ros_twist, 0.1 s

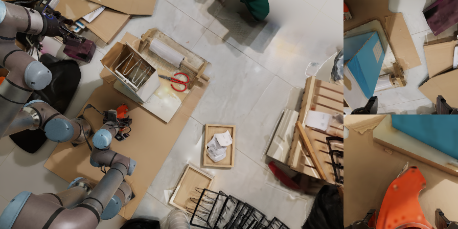R 259 141 40, 27 31 -91, 75 -66 0, 87. L 372 450 427, 49 1 -87, -3 100 0, 88. Camera 453 -96 1204, 5 7 -100, 82 -57 0

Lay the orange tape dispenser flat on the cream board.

right_twist: {linear: {x: 0.000, y: 0.000, z: 0.000}, angular: {x: 0.00, y: 0.00, z: 0.00}}
right_gripper: {position: 0.048}
left_twist: {linear: {x: 0.000, y: 0.000, z: 0.000}, angular: {x: 0.00, y: 0.00, z: 0.00}}
left_gripper: {position: 0.088}
